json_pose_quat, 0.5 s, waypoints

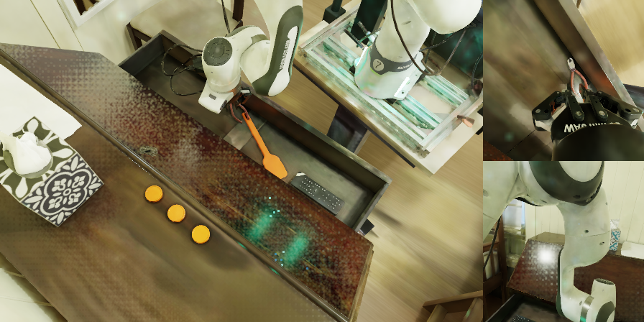R 356 -267 -87, -19 -14 -97, -88 47 11, 27. Camera 767 258 885, -29 -33 -90, -76 65 0
{"arm": {"position": [0.356, -0.267, -0.087], "rotation": [0.119, 0.517, -0.848, 0.009], "gripper": 0.027}}

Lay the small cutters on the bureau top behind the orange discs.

{"arm": {"position": [0.352, -0.272, -0.121], "rotation": [0.116, 0.502, -0.857, 0.008], "gripper": 0.028}}
